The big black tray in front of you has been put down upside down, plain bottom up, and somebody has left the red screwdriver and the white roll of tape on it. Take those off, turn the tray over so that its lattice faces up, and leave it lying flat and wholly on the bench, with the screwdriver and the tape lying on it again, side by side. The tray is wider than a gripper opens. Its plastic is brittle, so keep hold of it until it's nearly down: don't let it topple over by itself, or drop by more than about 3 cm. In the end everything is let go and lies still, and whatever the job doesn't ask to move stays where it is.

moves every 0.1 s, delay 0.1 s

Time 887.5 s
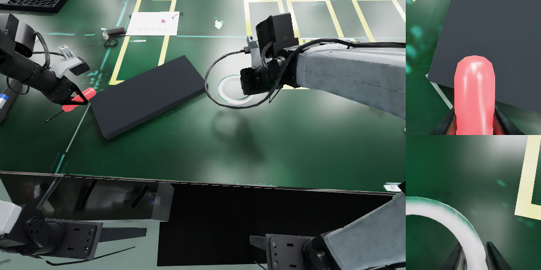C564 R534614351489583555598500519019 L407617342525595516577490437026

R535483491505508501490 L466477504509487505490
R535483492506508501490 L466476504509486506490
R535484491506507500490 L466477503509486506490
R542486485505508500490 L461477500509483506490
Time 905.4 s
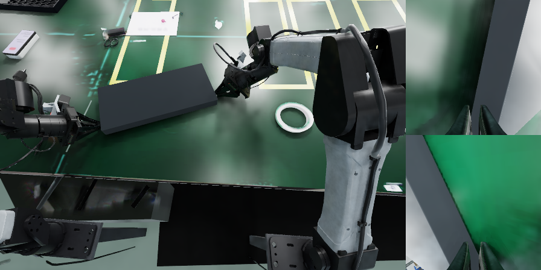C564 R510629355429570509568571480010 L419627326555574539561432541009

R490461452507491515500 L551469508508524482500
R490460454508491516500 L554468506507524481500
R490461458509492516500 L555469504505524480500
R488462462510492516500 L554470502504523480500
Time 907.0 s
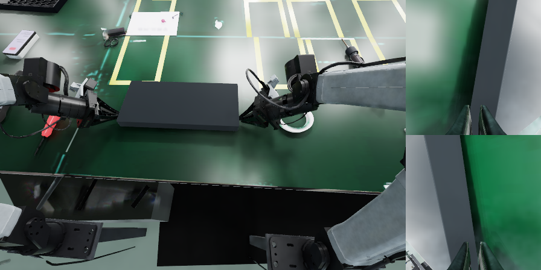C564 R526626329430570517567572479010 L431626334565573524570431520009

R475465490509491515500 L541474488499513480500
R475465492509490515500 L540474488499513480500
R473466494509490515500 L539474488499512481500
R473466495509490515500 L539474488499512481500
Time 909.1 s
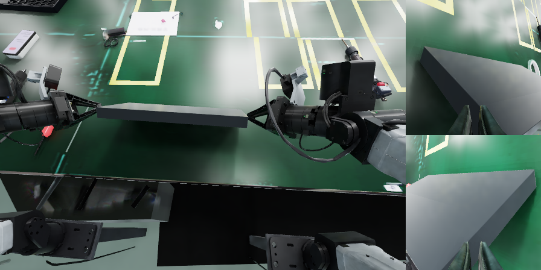C564 R527600316431557545567573511010 L432600325567554551569429486009

R472442498496486512500 L534447484485518483500
R472448499490486513500 L534453486480517483500
R472461496485486514500 L535469483474516484500
R472468494482487515500 L535477481471516484500
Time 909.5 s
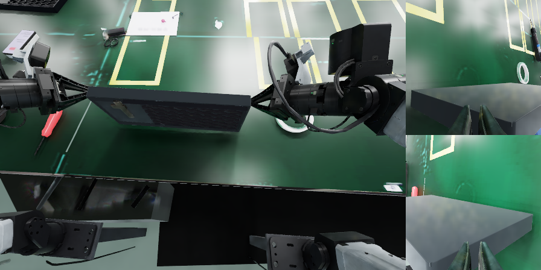C564 R527592320432561540568573504010 L432590329568558546568427493009

R472469495481488516500 L536479482470515485500
R471467496481488518500 L536478483471513485500
R471466498481489519500 L536480484471512486500
R469467498481490520500 L535483485470510486500
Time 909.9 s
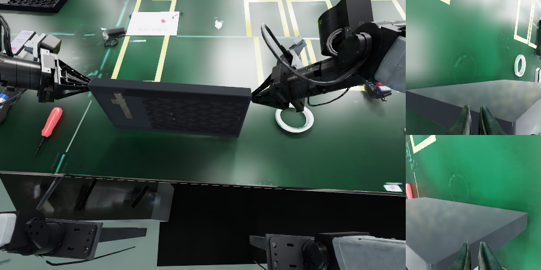C564 R528593324433571523569571484010 L433589333569566528566426511009

R467470498481491521500 L534487487469509487500
R466471498480492522500 L534489487468508488500
R466475506482493523500 L536492494471507488500
R465478514485494523500 L537495500473506487500
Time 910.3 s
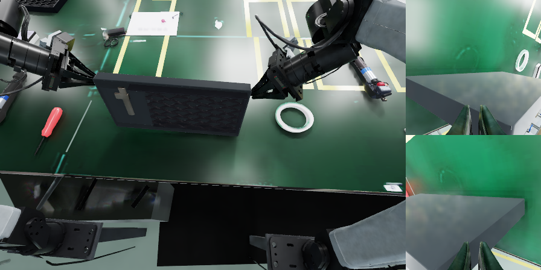C564 R528596329433574506569564467010 L434591338569571511567431526009

R464480521492494523500 L539497506480506487500
R464484526499494521500 L541498510486506486500
R465483518502494520500 L543491501490506485500
R466485521506494518500 L547489504494507484500
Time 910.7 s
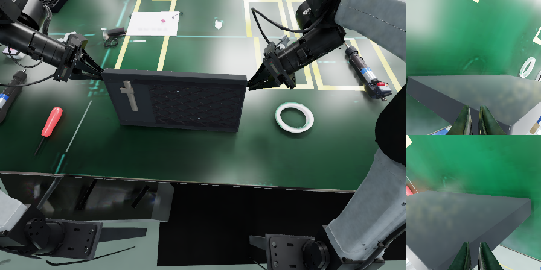C564 R528599338430571498565563459010 L433598347567574503568436536009

R466487525509493517500 L550488510498508484500
R466485521509493516500 L549486506498508483500
R464488524512493516500 L551490510501508483500
R463489527514492515500 L553491512503509482500
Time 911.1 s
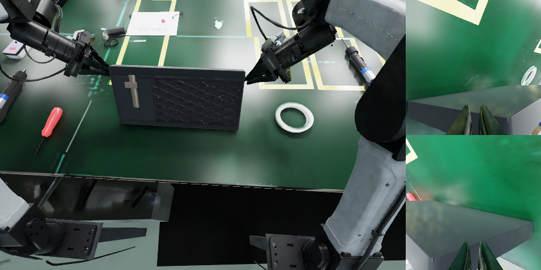C564 R528603346429570499565565460010 L433602355567574505569436534009

R462487524514492515500 L552488508502509482500
R462493526516492515500 L553495509503509483500
R462496525517491514500 L553499508504510483500
R462497524517491514500 L554500507504510483500
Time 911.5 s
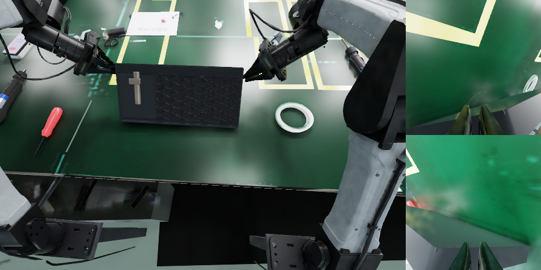C564 R529608353429570503564567463010 L434608362567574508569435531009

R462504525518491513500 L554507508505510483500
R462507524518491513500 L554510508507510483500
R462504520517491512500 L554507504506511483500
R462507516516490512500 L554509499504511484500
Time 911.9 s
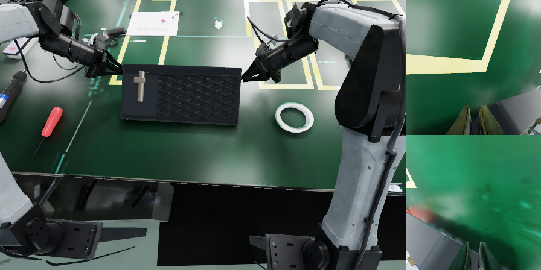C564 R529617360429570508565570469010 L434617370567573514569432526009

R462505512515490512500 L554508495503511484500
R461503510514490512500 L553506492502511484500
R461495507512490512500 L553498489500512484500
R461493505512490512500 L553496488499512484500
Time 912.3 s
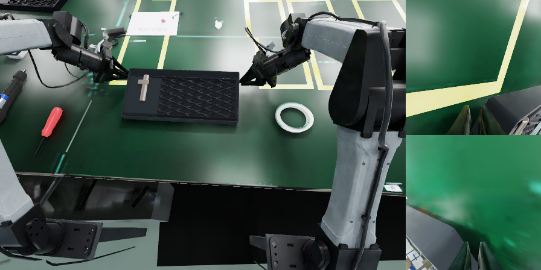C564 R529625364429570511565571472010 L434625373566572518569431522009

R461491504511490512500 L553494486499512484500
R461491503511491512500 L553494485499512484500
R461491502510490512500 L553494484499512484500
R462490501509490512500 L553493483498512484500
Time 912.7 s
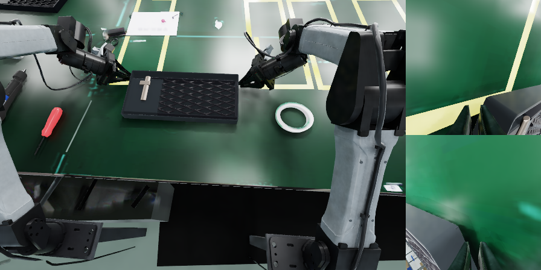C564 R529628365429569513565572474010 L434629375566572520569431521009

R461489501509490512500 L553492483497512484500
R461489501509491511500 L553492483497512484500
R461492500508491511500 L553494482497512484500
R461493498507490511500 L553494481496512484500
